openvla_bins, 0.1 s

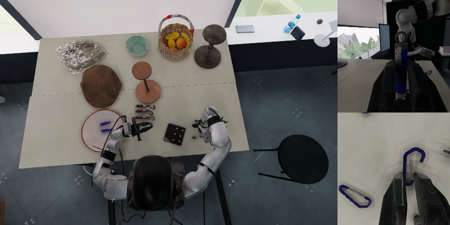R 179 102 991, 1 46 89, -98 19 -9, 12. L -87 60 858, 94 -29 -18, 24 93 -27, 12. Camera 989, 1 -30 -95

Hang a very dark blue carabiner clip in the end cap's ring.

128 128 128 128 127 128 0 128 128 128 128 128 128 0
